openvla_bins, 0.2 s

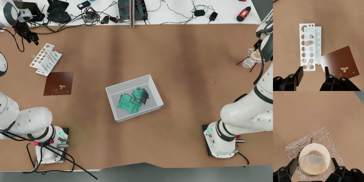R 887 -275 1241, 10 28 95, 83 50 -24, 77. L -663 -313 1110, 0 42 91, 94 30 -14, 47. Camera 1145, 1 -44 -90

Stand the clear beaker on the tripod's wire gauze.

128 128 125 128 128 128 228 128 128 128 128 128 128 141
